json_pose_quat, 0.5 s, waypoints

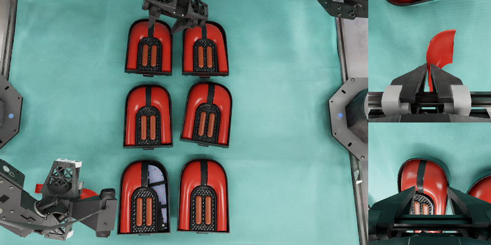R 227 37 55, -11 43 -90, -5 -90 -42, 53. L -172 217 52, 25 -4 -97, -96 12 -25, 4. Camera -192 -10 791, 23 -1 -97, 1 -100 1
{"right": {"position": [0.227, 0.037, 0.055], "rotation": [0.218, -0.974, 0.012, 0.059], "gripper": 0.053}, "left": {"position": [-0.172, 0.217, 0.052], "rotation": [0.081, -0.655, 0.745, -0.097], "gripper": 0.004}}

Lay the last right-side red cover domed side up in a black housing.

{"right": {"position": [0.225, 0.032, 0.070], "rotation": [0.216, -0.975, 0.012, 0.059]}, "left": {"rotation": [0.081, -0.655, 0.745, -0.098], "gripper": 0.000}}
